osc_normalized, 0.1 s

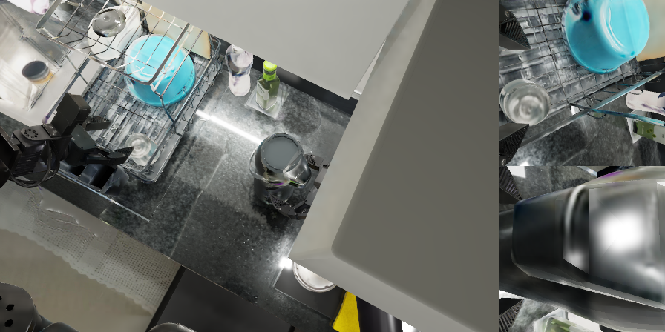R 430 47 134, 10 83 -55, 99 -11 1, 103. L 334 434 140, 55 -21 -81, -35 -94 0, 86. Camera 216 15 1012, 22 12 -97, 47 -88 0

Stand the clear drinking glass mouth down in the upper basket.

[0.000, 0.000, 0.000, 0.000, 0.000, 0.000, -0.22, -0.012, -0.026, -0.009, -0.003, -0.007, -0.042, -0.57]
